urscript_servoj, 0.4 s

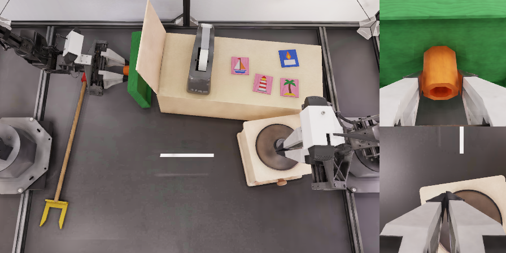R joints 16 -37 40 -13 54 20, -39 -190 251, 0 57 -82, 100 1 1, 0. L joints 68 27 51 73 -74 -13, 231 164 63, -3 -98 -21, -100 3 1, 32. Camera -161 4 795, 30 -1 -95, 0 -100 1
servoj([0.2719, -0.6379, 0.7025, -0.2197, 0.9355, 0.3494]) # right
rq_move(255) # right
servoj([1.1939, 0.4719, 0.8853, 1.2809, -1.2833, -0.2204]) # left
rq_move(121) # left

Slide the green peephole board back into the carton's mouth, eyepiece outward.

servoj([1.1475, 0.4803, 0.8607, 1.2313, -1.2771, -0.2243]) # left
rq_move(203) # left
